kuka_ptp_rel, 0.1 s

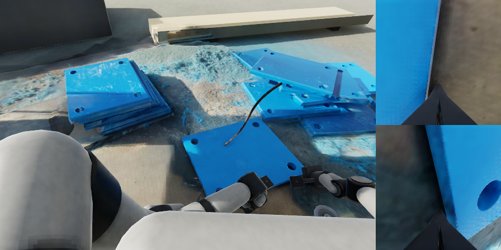R joints -1 45 -7 -64 -55 -24 -25, 460 -436 17, 46 8 -89, 87 13 47, 0. L joints 3 -10 -57 -71 -13 66 -3, 353 -164 20, 19 -19 -96, -86 -51 -7, 0. Torso joints 16. Base. Camera 61 60 739, 69 0 -72, 3 -100 3

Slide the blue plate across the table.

R: PTP_REL {A1 -0.49, A2 -0.69, A3 0.08, A4 0.80, A5 -0.51, A6 -0.15, A7 0.13}
L: PTP_REL {A1 -0.09, A2 -0.12, A3 0.00, A4 0.36, A5 -0.04, A6 -0.19, A7 -0.25}
